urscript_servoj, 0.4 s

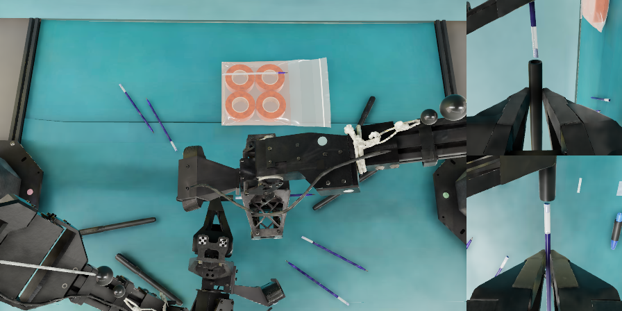R joints 3 17 2 0 71 -1, -20 -39 108, 1 -2 -100, 100 5 1, 1. L joints -29 47 -3 73 107 -44, -31 33 103, 99 -10 1, 1 3 -100, 9. Camera -167 7 801, 30 0 -95, 1 -100 0
servoj([0.0549, 0.2969, 0.0408, 0.0078, 1.2459, -0.0145]) # right
rq_move(252) # right
servoj([-0.5145, 0.8135, -0.0473, 1.2804, 1.8649, -0.7751]) # left
rq_move(219) # left

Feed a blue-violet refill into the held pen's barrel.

servoj([0.0549, 0.2996, 0.0354, 0.0073, 1.2262, -0.0031]) # right
rq_move(255) # right
rq_move(255) # left
